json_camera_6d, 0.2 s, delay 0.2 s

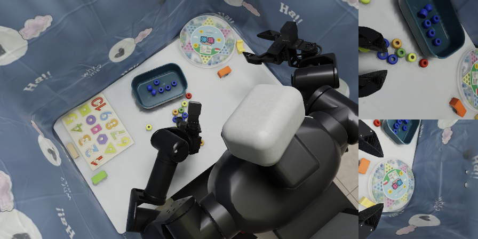R 278 -303 1009, -62 -39 68, 64 -76 14, 92. L 34 -3 1128, -4 -33 94, 99 11 8, 37. Camera 1157, 0 -23 -97
{"right": {"position": [0.278, -0.303, 1.009], "rotation": [-0.460, -0.522, -0.718, 0.639, -0.757, 0.141], "gripper": 0.092}, "left": {"position": [0.034, -0.003, 1.128], "rotation": [0.126, -0.940, -0.318, 0.991, 0.106, 0.078], "gripper": 0.037}}

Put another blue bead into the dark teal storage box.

{"right": {"position": [0.278, -0.303, 1.009], "rotation": [-0.460, -0.522, -0.718, 0.639, -0.757, 0.141], "gripper": 0.092}, "left": {"position": [0.027, -0.013, 1.161], "rotation": [0.125, -0.940, -0.318, 0.991, 0.105, 0.081], "gripper": 0.038}}
